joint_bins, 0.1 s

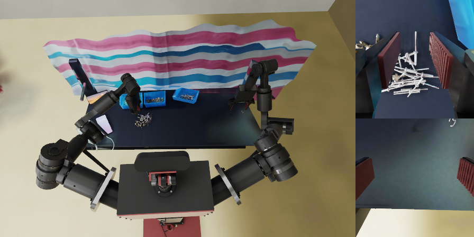R joints -69 60 125 -111 45 143 16, 439 -434 143, -1 0 -100, 1 -100 0, 86. L joints 28 87 -61 -68 -42 108 -127, 498 190 37, 0 0 -100, 93 -35 0, 33. Camera -195 -32 1288, 45 -3 -89, -4 -100 1

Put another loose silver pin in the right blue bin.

128 128 128 128 128 128 128 255 128 128 128 128 128 128 128 103
